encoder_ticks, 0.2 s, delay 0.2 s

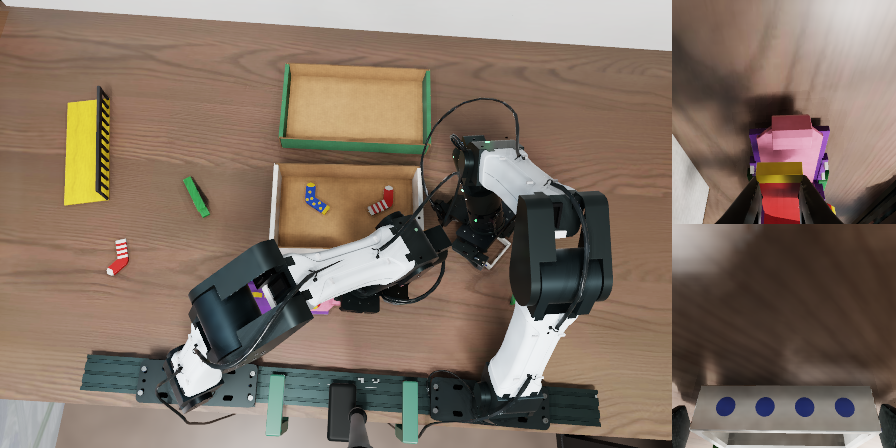R joints 8 119 73 -65 18 -41, 279 -266 15, -30 -36 -88, 78 -63 -1, 87. L joints -60 116 80 -75 -9 28, 170 18 65, -5 37 -93, -100 -4 4, 18. Camera 10 23 925, 31 1 -95, 6 -100 1
2144,3402,2873,1307,2258,1587,87,1367,3372,2962,1197,1950,2365,18

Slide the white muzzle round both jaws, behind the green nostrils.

2144,3402,2873,1307,2258,1587,88,1371,3346,2951,1207,1943,2377,0
